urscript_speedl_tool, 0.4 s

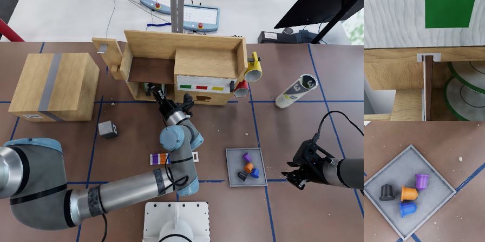R 412 658 50, -14 98 11, 64 0 77, 43. L -122 636 394, -59 1 81, 0 100 -2, 0. Camera 811, 2 94 34, 100 -2 0

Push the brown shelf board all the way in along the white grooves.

speedl(in_tool([0.000, 0.000, 0.000, 0.00, 0.00, 0.00]), a=5) # right
rq_move(129) # right
speedl(in_tool([-0.146, -0.007, -0.043, -0.26, 0.05, -0.08]), a=5) # left
rq_move(139) # left
